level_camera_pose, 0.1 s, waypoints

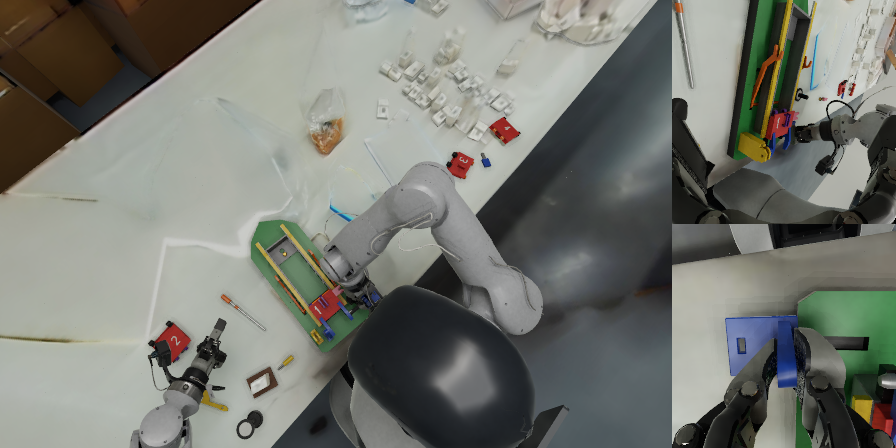R 91 1129 103, 32 88 -35, -77 3 -63, 11. L -291 952 5, 23 58 78, 27 -81 52, 119. Camera 1186, 0 95 30, 100 0 0
R523782276532588465423503437011 L427738251523558578527419552119

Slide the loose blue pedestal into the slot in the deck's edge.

R523782276532588465423503437000 L427738251522558578527419552120
